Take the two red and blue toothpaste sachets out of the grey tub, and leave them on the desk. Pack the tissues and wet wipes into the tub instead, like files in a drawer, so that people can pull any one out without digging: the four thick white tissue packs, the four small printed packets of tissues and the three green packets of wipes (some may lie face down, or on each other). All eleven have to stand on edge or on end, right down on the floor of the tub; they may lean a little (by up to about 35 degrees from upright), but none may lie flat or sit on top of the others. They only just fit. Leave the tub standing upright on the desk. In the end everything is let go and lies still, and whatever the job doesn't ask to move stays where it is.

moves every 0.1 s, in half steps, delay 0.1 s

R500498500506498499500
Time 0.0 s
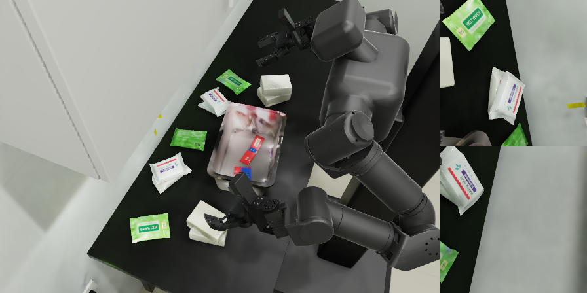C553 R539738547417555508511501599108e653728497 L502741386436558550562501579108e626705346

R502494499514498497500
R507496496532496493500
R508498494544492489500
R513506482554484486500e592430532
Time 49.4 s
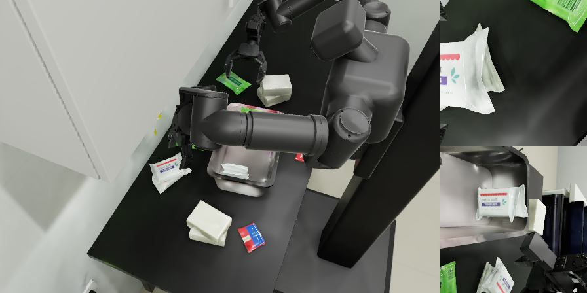C553 R525740504477545414403500525107e615670562 L467775443471595487543501410100e501657389

L498510496
hold
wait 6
L499506498
L501514497
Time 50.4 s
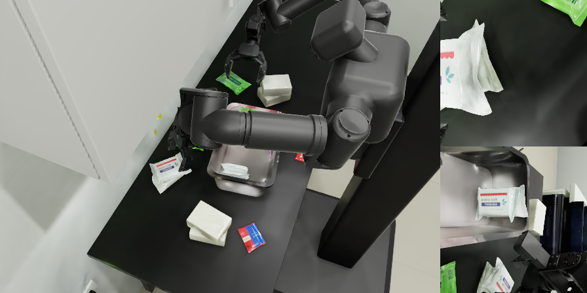C553 R525740504477545414403500525107e615670562 L467776442470594486543500409100e501659391

L501520497
L501520497
L501518497
L501518497
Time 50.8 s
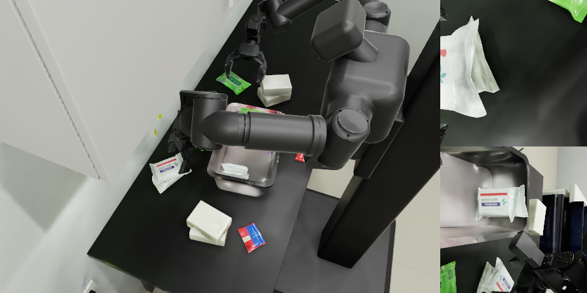C553 R525740504477545414403500525107e615670562 L467780442470594486543500410100e501661392

L499520498
L499520498
L502512499
L503504501e499510494
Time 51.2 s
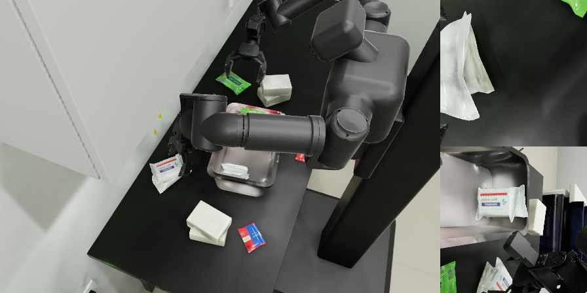C553 R525740504477545414403500525107e615670562 L466783441470594486543500410100e501663392

Le499508494
hold
hold
hold
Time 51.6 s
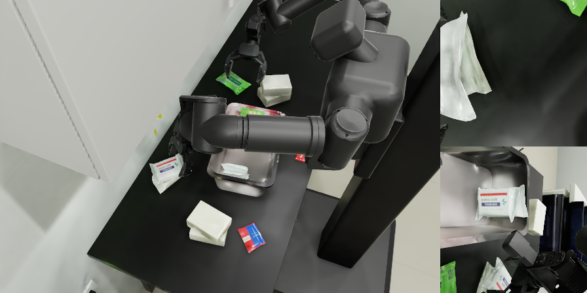C553 R525740504477545414403500525107e615670562 L467783442470594486542500409100e501664392

L499500498499498498460
L499500498499498498460
L500500500500500500460
L503502501500500500470
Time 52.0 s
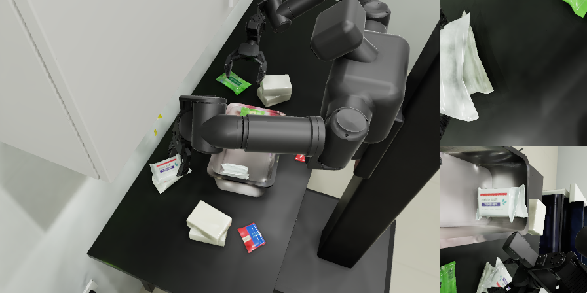C553 R525740504477545414403500525107e615670562 L466783442470594486543500410069e501664392

L503502501500500500480
L502502499500500500480
L502502499500500500480
R497504504505498502500 L502490499
R494508505510496502500 L502476499
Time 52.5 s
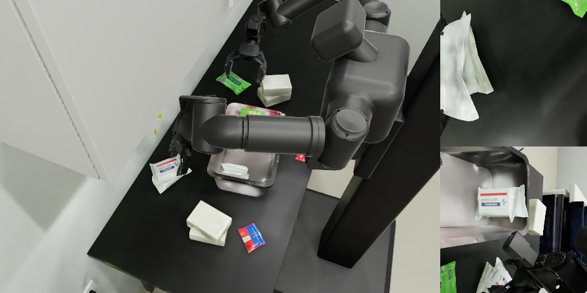C553 R525740504478546414403499524107e615670562 L467783442470594486543500410068e501663390

R487524513520494504500 L506454504506498490490
R483536520530490505500 L508438512512494483490
R481550530538486505500 L526416525521488474490
R480556537543484505500 L547402537526486467490
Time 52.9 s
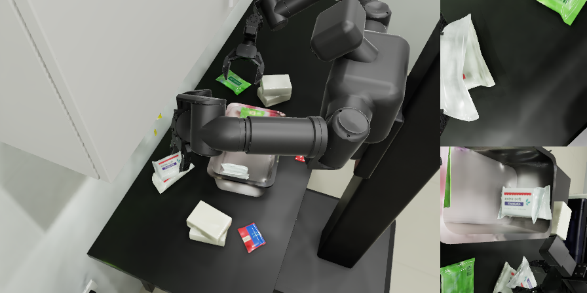C553 R523748508482562423402492517107e611669562 L472773443484598491547500412068e501658384

R483560542543484505500 L559398546528484466490
R485562546543484505500 L566404552529482465490
R490562547543482505500 L577412555530480467490
R493560548540480504500 L579416554531480469490
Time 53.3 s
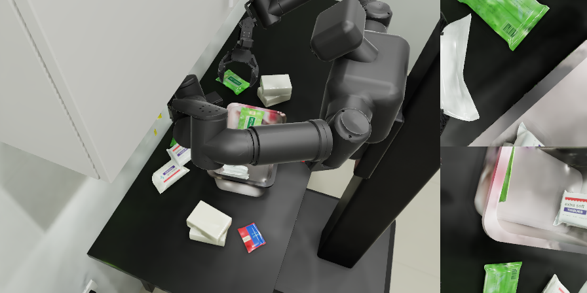C553 R520761518487582445401485501107e605668561 L487755452510599511559503419068e502654372

R497558551540478504500 L583422559531478469490
R498558555540478504500 L582430557529476470490
R503552555540476504500 L590442558529476470490
R506550557540476504500 L593448561531474469490
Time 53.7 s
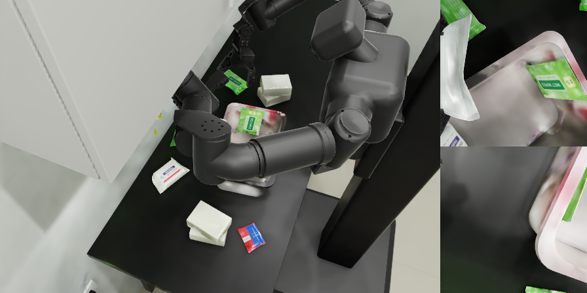C553 R520772530491595469403485480107e600667560 L505741464528589535573504431068e504656364

R511546557538474504500 L594460562530470471490
R515544557536472504500 L595470564531468473490
R519540560534470505500 L597494563529468474490
R523536560534468505500 L594516562530466476490
